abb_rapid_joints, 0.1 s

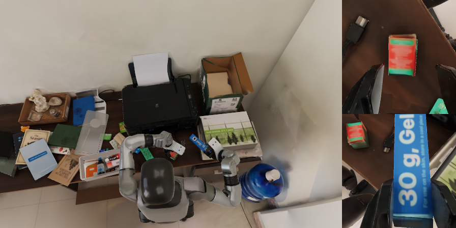R joints 9 -55 -41 -33 21 61 72, 212 -242 149, 52 48 -71, 68 -74 -1, 31. L joints -104 22 -93 6 -41 39 -55, 234 -57 81, -13 -17 -98, -83 56 1, 49. Camera -158 -34 1131, 52 -3 -85, -6 -100 0
T_ROB_R: MoveAbsJ [8.8,-55.0,-40.5,-33.1,21.2,61.1,72.4], vmax, fine, tool0;
T_ROB_R: g_MoveTo 30.9;
T_ROB_L: MoveAbsJ [-103.6,21.6,-93.4,5.7,-41.0,38.9,-55.0], vmax, fine, tool0;
T_ROB_L: g_MoveTo 49.2;

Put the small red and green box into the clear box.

T_ROB_R: g_MoveTo 0.0;
T_ROB_L: MoveAbsJ [-100.7,19.5,-94.9,8.9,-39.3,37.7,-53.2], vmax, fine, tool0;
T_ROB_L: g_MoveTo 50.4;
